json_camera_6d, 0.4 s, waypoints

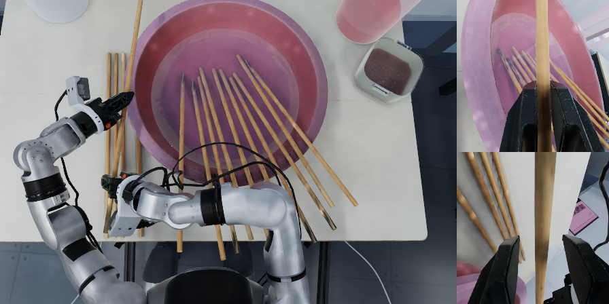R -237 59 664, -66 -15 74, -72 -15 -68, 36. L -214 -121 688, 58 -59 56, 70 0 -72, 10. Camera 859, 7 -21 -97
{"right": {"position": [-0.237, 0.059, 0.664], "rotation": [-0.213, 0.977, 0.006, -0.720, -0.153, -0.677], "gripper": 0.036}, "left": {"position": [-0.214, -0.121, 0.688], "rotation": [-0.425, -0.806, -0.412, 0.697, -0.002, -0.717], "gripper": 0.010}}

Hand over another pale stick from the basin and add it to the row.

{"right": {"position": [-0.179, 0.056, 0.620], "rotation": [-0.163, 0.987, -0.006, -0.765, -0.130, -0.631], "gripper": 0.036}, "left": {"position": [-0.224, -0.122, 0.696], "rotation": [-0.397, -0.806, -0.440, 0.773, -0.035, -0.634], "gripper": 0.001}}
